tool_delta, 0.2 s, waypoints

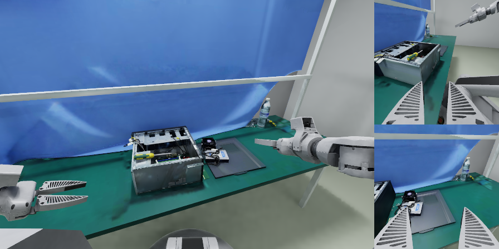R 370 368 560, -2 47 88, 100 2 1, 119. L -353 429 348, 73 46 50, 56 1 -83, 58. Base. Camera 655, 0 45 89, 100 0 0

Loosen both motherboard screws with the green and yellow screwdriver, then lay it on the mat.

R500500500500500500499 L500500500500500500501 B510499495
